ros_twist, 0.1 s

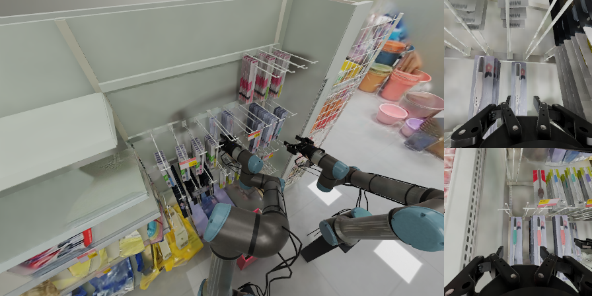R 497 -272 963, 98 0 -18, 0 100 0, 87. L 714 89 967, 97 15 -17, -15 99 0, 58. Camera 70 433 1690, 58 -34 -74, -50 -86 0

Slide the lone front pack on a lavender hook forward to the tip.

right_twist: {linear: {x: 0.000, y: 0.000, z: 0.000}, angular: {x: 0.00, y: 0.00, z: 0.00}}
right_gripper: {position: 0.088}
left_twist: {linear: {x: 0.028, y: 0.000, z: -0.001}, angular: {x: 0.00, y: 0.00, z: 0.00}}
left_gripper: {position: 0.058}
